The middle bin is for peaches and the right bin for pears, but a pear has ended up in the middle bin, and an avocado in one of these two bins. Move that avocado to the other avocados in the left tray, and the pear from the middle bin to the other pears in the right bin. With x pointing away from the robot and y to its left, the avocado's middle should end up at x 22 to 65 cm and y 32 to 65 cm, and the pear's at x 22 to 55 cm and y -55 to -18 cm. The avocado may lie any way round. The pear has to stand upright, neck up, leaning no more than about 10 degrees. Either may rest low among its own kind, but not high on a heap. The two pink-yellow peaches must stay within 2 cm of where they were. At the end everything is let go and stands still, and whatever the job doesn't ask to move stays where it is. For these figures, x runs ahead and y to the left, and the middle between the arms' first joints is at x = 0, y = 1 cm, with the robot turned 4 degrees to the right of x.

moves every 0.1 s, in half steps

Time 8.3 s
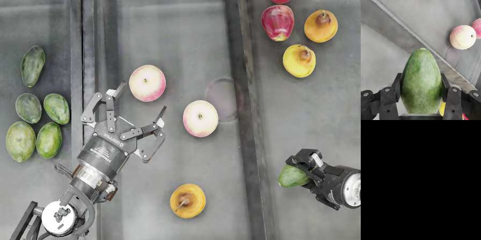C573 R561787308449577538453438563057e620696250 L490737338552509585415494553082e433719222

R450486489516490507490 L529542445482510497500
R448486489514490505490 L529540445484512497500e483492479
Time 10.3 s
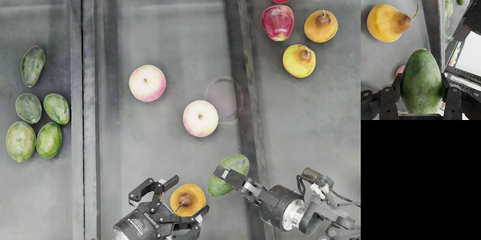C573 R524776304429549550454413520057e610706248 L512766299574533558434526570082e430717212

R488498497 L509510486494504500500
R490498499 L509508488
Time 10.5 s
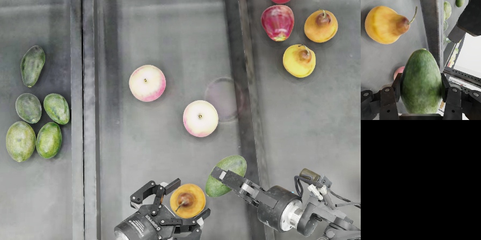C573 R522776303428548550454413518057e610707249 L513768297575534556435528570082e430717212

R496498500 L504504494
hold
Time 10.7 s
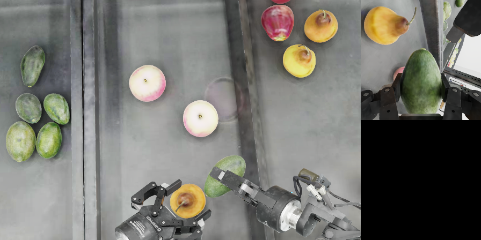C573 R522776303428548550454413518057e610707249 L513768297575534556435528570082e430717212

hold
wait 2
L523508517
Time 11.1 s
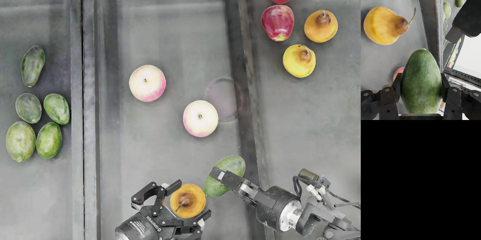C573 R522776303428548550454413518057e610707249 L514768297575534556435528571082e430717212

L546516534498502500500
L537506530
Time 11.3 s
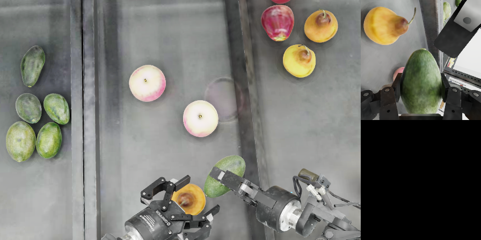C573 R522776303428548550454413518057e610707249 L519770300576535555435529571082e434719216

L536506534500502500500
L546518538500504500500
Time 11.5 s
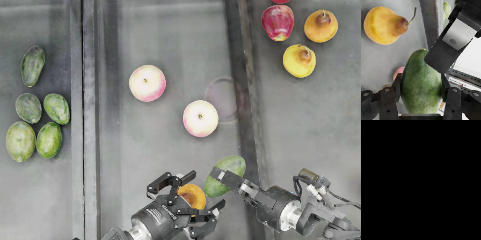C573 R522776303428548550454413518057e610707249 L522772303576536554436529571082e437720219

L538506530e515506551
L521500519e500500536
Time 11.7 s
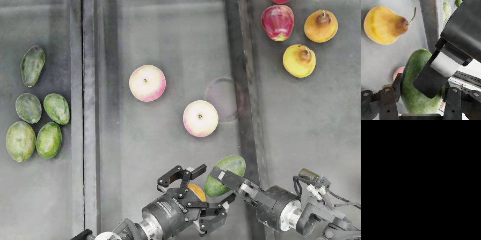C573 R522776303428548550454413518057e610707249 L526773306577535554437530572082e439721224

L511506515
L505502512500500502460
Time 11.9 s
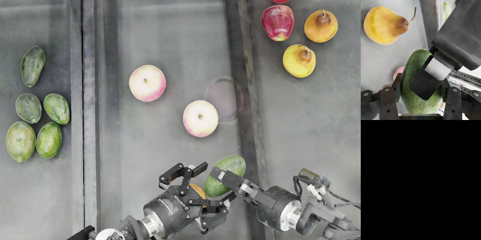C573 R522776303428548550454413518057e610707249 L527773307577535553437529572076e439721226

L506498504500500500460
L502498502500500500460
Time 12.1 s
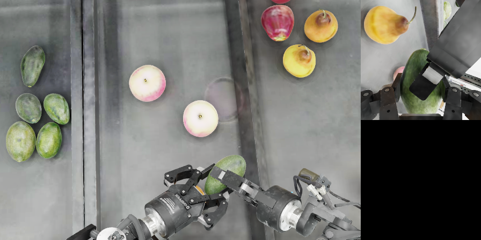C573 R522776303428548550454413518057e610707249 L527773307577535553437529572054e439721226

L500498502500500500460
L500498502500500500460
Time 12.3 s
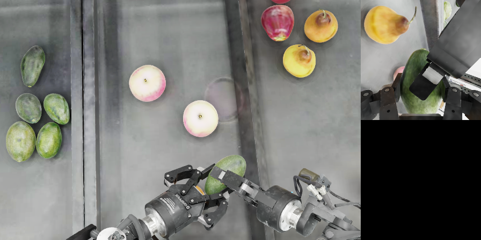C573 R522776303428548550454413518057e610707249 L527773307577535553437529572053e439721226

L500498502500500500460
R498500500502500500524
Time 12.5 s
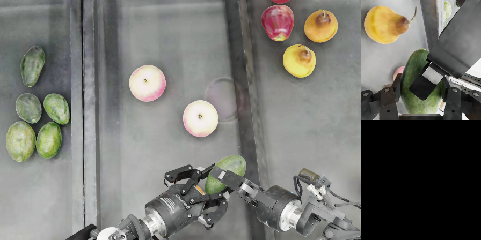C573 R522776303428548550454413518058e610707249 L527773307577535553437529572053e439721226

R498500500502500500524
R498500500500500500520
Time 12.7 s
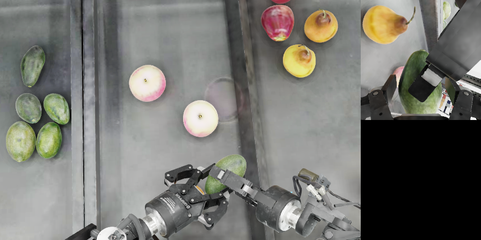C573 R522776303428548550454413517078e610707249 L527773307577535553437529572053e439721226

hold
hold
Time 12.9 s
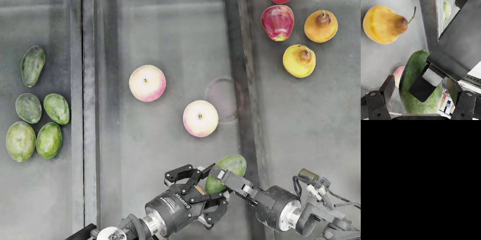C573 R522776303428548550454413517080e610707249 L527773307577535553437529572053e439721226

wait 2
R514492491 L473500487500500504490
R529482479 L445500471498500506490
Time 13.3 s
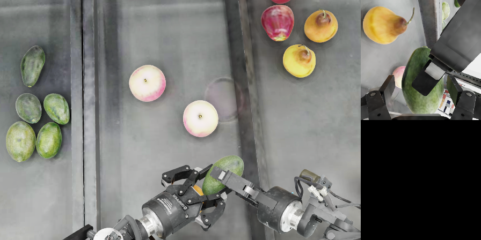C573 R523774302428548550455413517080e611706248 L524772306577536553437528572053e437720224

R539480474 L430504464495498510490
R527490483 L457504476498498506490
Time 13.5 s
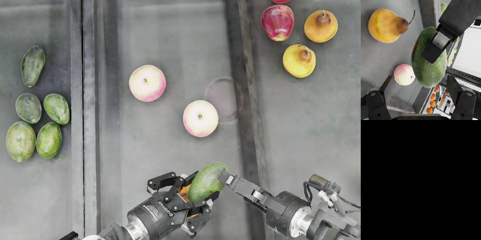C573 R526772300428548550455413517080e614704247 L519773303575539553436528571053e432719221

R527488485 L455500488498498508490e460482492
R531480480 L438494493497500510490e450476493
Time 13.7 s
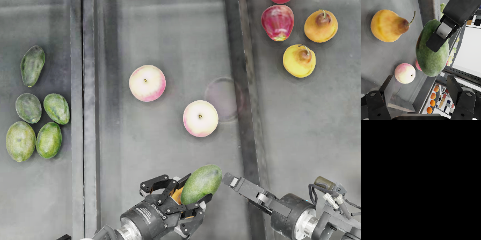C573 R528770298428548550455413517080e617702245 L513772302574541553434526571053e428717220

R537480476 L424496494497500514490
R527490483 L452498496497498510490
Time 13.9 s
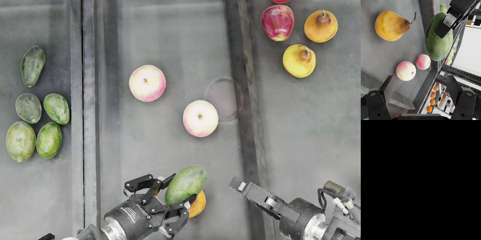C573 R531769296428548550454413518080e620700244 L507772302572545553433524570053e423714219

R512498493 L452498498498500508490
R504498498 L438498497495500510490
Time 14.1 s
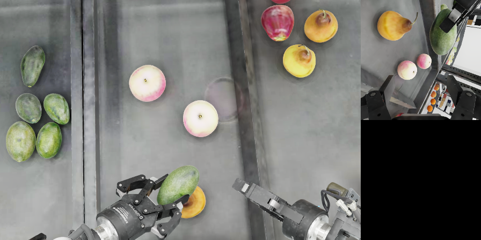C573 R532769296428548550454413518080e621700243 L502772302571548552432523570053e420712218

L422500500495498514490
L452500498497500510490
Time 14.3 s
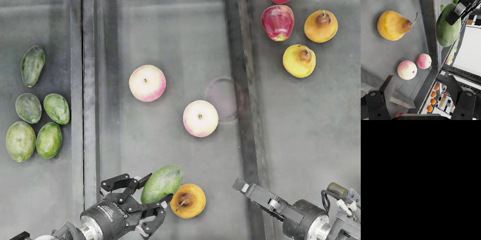C573 R532769296428548550454413518080e621700243 L496772302569551552431522569053e417710218

L452502498497500510490
L438500497497500510490
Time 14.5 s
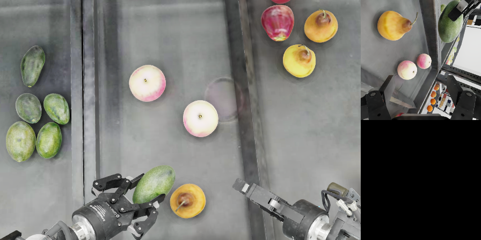C573 R532768296428548550454413518080e621700243 L490772302567554551431520569053e414707217

L422502498497498514490
L450502495497498510490
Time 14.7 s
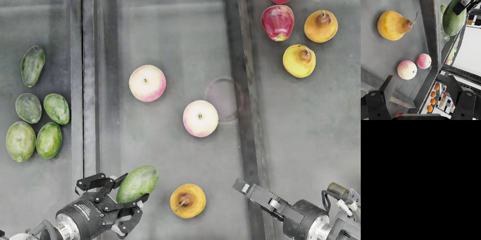C573 R532768296428548550454413518080e621699243 L483772302564557552429517569053e411704217

L452502496498500508490
L438502497495500510490
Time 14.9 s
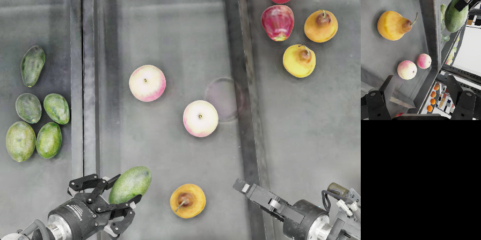C573 R532768296428548550454413517080e621699243 L478772301563559551429516569053e409702216

L422504500495498514490
L450504497497498510490
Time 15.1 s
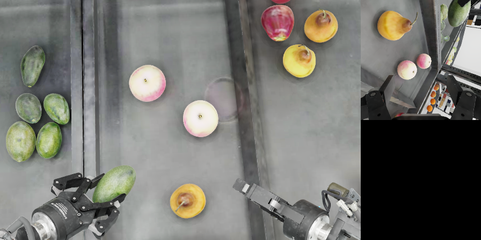C573 R532768296428548550454413517080e621699243 L471773301560563550428514568053e406699216

L450506497497498510490
L438508497495500510490
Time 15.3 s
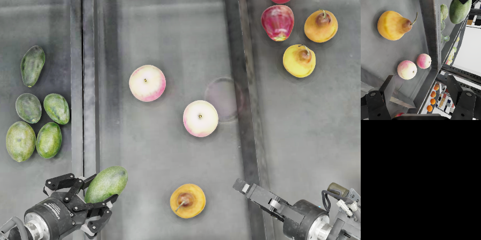C573 R532768296428548550454413517080e621699243 L467773301558565550427513568053e405697216

L422510498495498514490
L450506499497498510490
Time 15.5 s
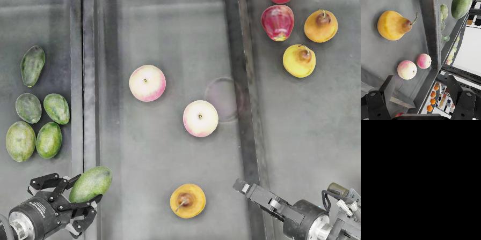C573 R532768296428548550454413517080e621699243 L460774301554568549426510567053e403695216

L452514498498500508490
L440524497495500510490
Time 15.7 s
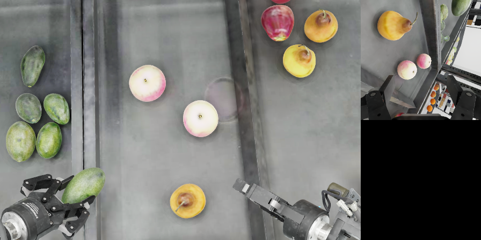C573 R532768296428548550454413517080e621699243 L457775301554569549427510567053e402694216

L426526500497498514490
L454514502499498510490
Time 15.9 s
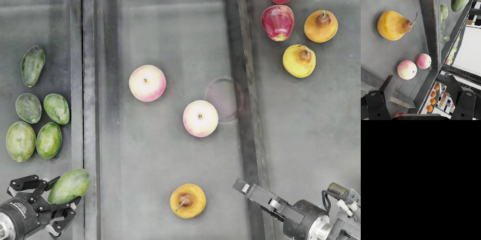C573 R532768296428548550454413517080e621699243 L450778301550572548426507567053e402693217

L458526500497498510490
L450540499495500512490e499500522
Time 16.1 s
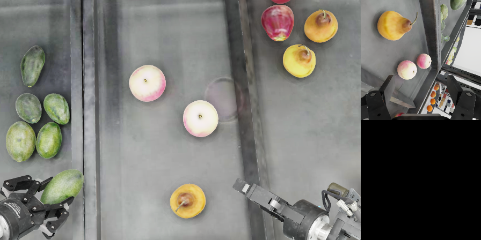C573 R532768296428548550454413517080e621699243 L444782300547575547425505566053e401693218

L444548501495500512490e499502526
L464526504500500508490
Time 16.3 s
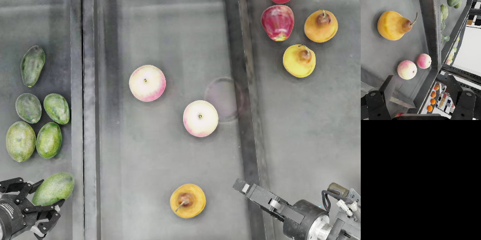C573 R532768296428548550454413517080e621699243 L439786300544577546425503566053e401693221

L470532504500498506490
L466550500
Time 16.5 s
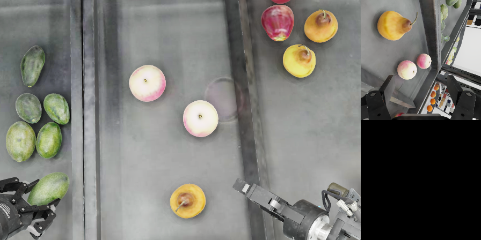C573 R532768296428548550454413517080e621699243 L437788301542578547425501566053e402694221

L460558500498500504490
L476538501
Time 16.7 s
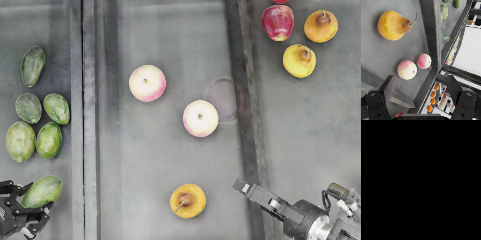C573 R532768296428548550454413517080e621699243 L431795300541579546425501566053e405698224

L488532503
L488538501e516518531
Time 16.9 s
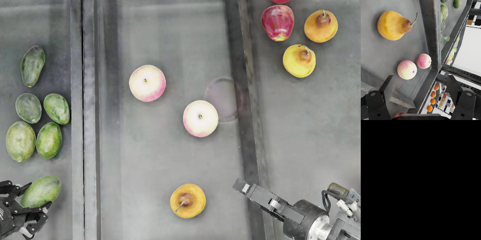C573 R532768296428548550454413517080e621699243 L430799300541579546425501566053e406700226

L488538499e516516533
L490528503
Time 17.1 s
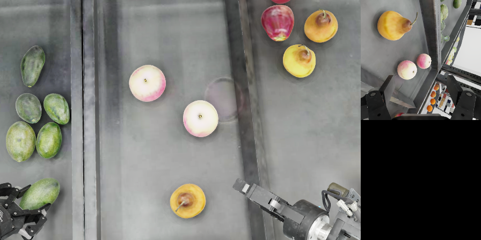C573 R532768296428548550454413517080e621699243 L429802300541579546425501566053e408701230

L496516504
L502516502
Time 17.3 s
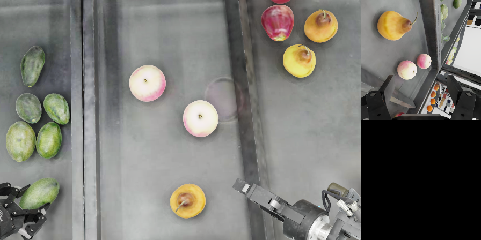C573 R532768296428548550454413517080e621699243 L428804301541579546425501566053e409703231

L502516500
L502518498
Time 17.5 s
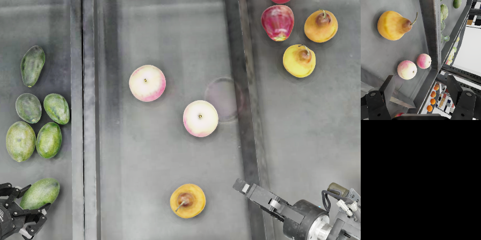C573 R532768296428548550454413517080e621699243 L428805301541579546425501566053e411704232

L502516500
L504516500
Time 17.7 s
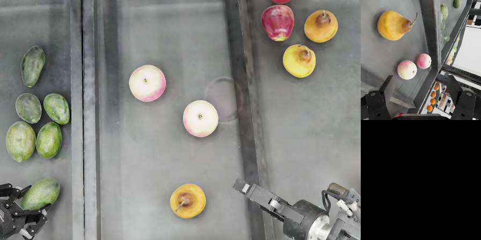C573 R532768296428548550454413517080e621699243 L428807301541579546425501566053e412705234

L504516500
L502512498
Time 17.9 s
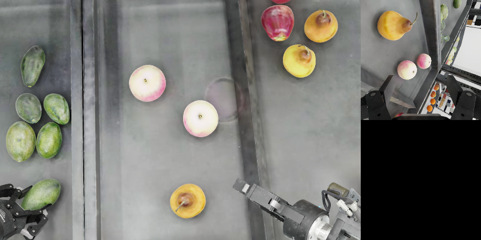C573 R532768296428548550454413517080e621699243 L428808301541579546425501566053e414706235

L502506498500500500527e499498510
L502502498500500500527e496494508
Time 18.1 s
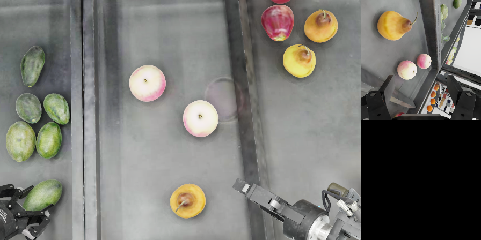C573 R532768296428548550454413517080e621699243 L429809301541579546424501565066e414706236

L498502500500502502523
L498500502500500502506
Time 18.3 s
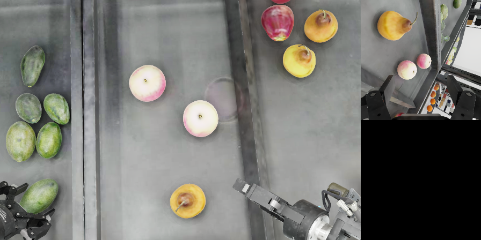C573 R532768296428548550454413517080e621699243 L428809301541579546425501566079e414706236

hold
L500502496
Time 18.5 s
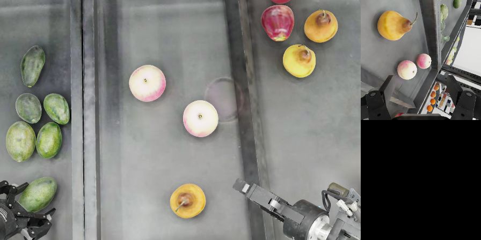C573 R532768296428548550454413517080e621699243 L429808301541579546425501566080e413706236

L498502496
hold
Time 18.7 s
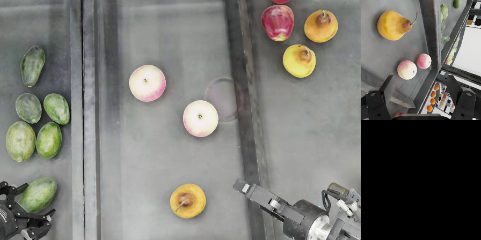C573 R532768296428548550454413517080e621699243 L428809301541579546425501566080e413706236

hold
hold
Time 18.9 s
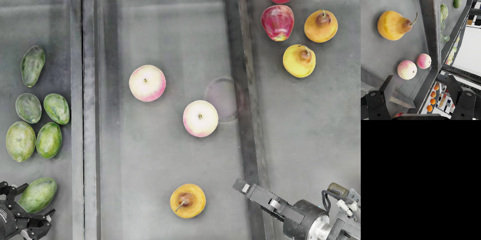C573 R532768296428548550454413517080e621699243 L428809301541579546425500566080e413706236

hold
R494504498492506506490 L489474487
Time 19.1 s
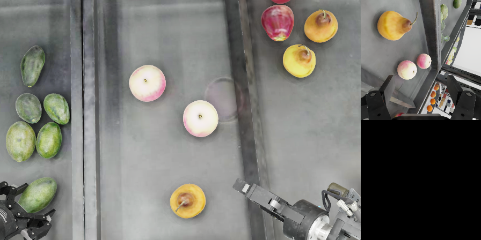C573 R532769296428548550455413519078e621700243 L428808300541579546425501566080e412704235

R490506495484514509490 L479450475
R486506495484514509493 L469448470
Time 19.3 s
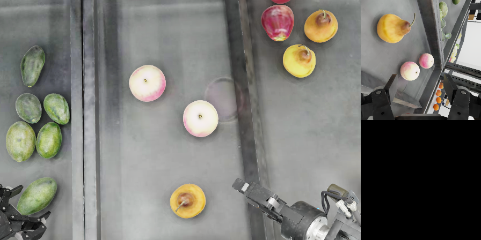C573 R532769295429549551458413525071e621700242 L427804299541579546424501566080e408701231

R484506493483514511500 L473446471
R484506495481516513500 L477438475
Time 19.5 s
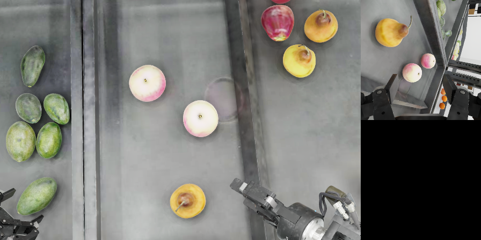C573 R530770294430549552464413534070e619702241 L424797296541579546424501566080e402694227

R486506493481514511500 L479442477
R486506493479516511500 L487468487
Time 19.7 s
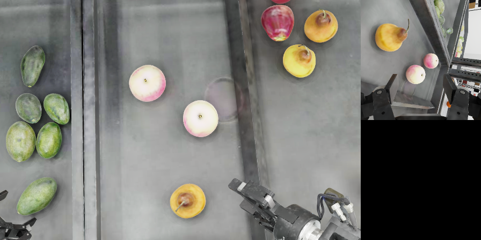C573 R529771294431550552469414542070e618704240 L422792294541579546425501566080e399689225

R482508493475520513500 L494492496e492484508
R478508491475522515500 Le495492514
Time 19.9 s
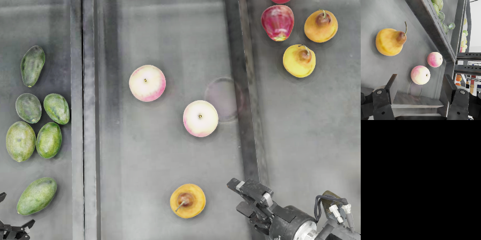C573 R528772293433552553477417551070e617705239 L422791293541579546424501565080e399688225

R478508491475522517500 L498498504
R478508491473522517500 L498496506
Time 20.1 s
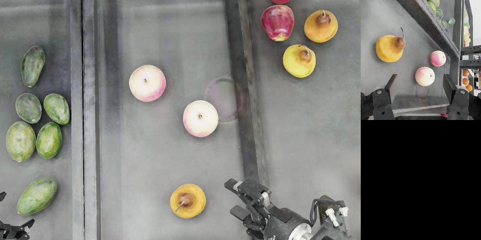C573 R526772292434553553486422560070e615707237 L422791293540579546424501566080e398687226

R480510491473522517500
R478508491473522517500
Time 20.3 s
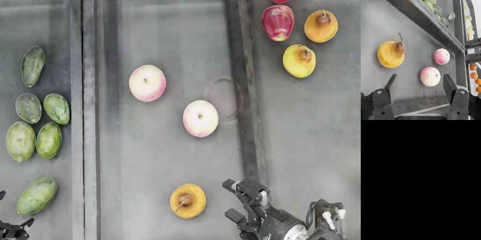C573 R524773291435554554496427569070e613709235 L422791293540579546424500566080e398687226

R481510489473522515500
R478510491473522515500
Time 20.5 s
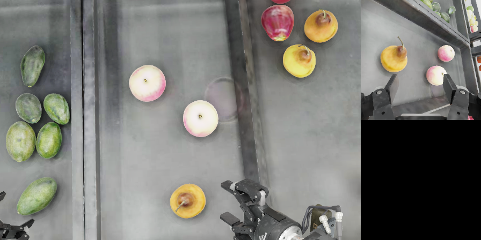C573 R522774290437556554505434575070e611711233 L422791293540579546425501566080e398687226

R478508491473522517500
R478508491473522517500
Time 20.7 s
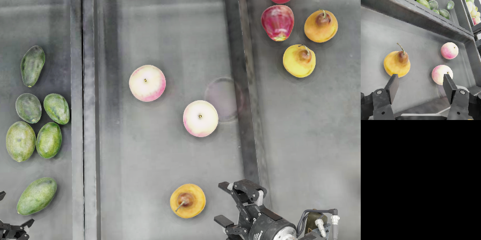C573 R520775289438558553516442580070e609713232 L422791293540579546425501566080e398687226

R480512491473522515500 Le497494512
R478512491473522517500 Le497492514
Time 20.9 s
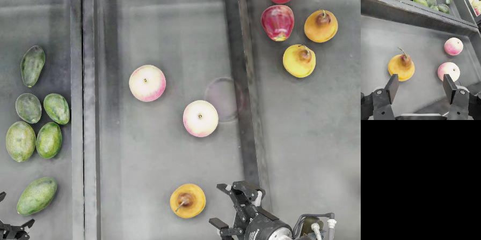C573 R518776289439559553525451584070e606715230 L422791293540579546424501565080e398687227

R480510491473522517500
R480512491473522515500
